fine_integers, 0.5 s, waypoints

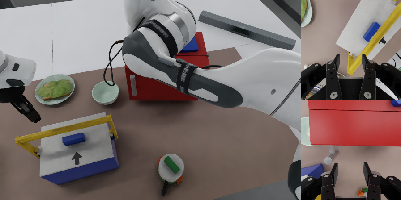R 602 -87 304, 17 -5 -98, -21 -98 1, 50. L 498 290 321, -1 3 -100, -81 -58 -1, 51. Camera 135 9 834, 54 -13 -83, -23 -97 0
60241,-8721,30446,30842,-3309,2733,5025,49755,29021,32146,-27753,14312,342,5053

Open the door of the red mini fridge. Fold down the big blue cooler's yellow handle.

62256,-4104,30210,30772,-3599,3320,5021,47488,25163,31001,-25488,18276,65,5021
